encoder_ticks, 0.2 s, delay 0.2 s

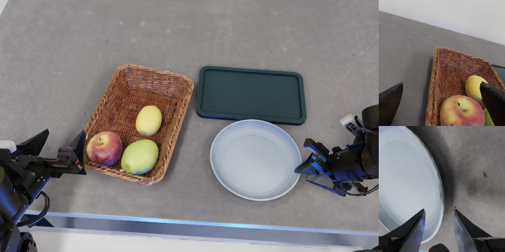R joints -1 70 32 -36 -31 26, 220 -220 47, 21 51 -83, -33 -77 -55, 30. L joints 3 2 0 -8 18 -16, 235 263 130, 95 -25 -21, -18 -93 32, 85. Camera -109 2 720, 54 3 -84, 5 -100 0
2042,2846,2414,1640,1693,2340,30,2084,2075,2048,1953,2249,1871,85

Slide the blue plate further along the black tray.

2067,2871,2387,1713,1710,2377,30,2084,2075,2048,1953,2249,1871,85
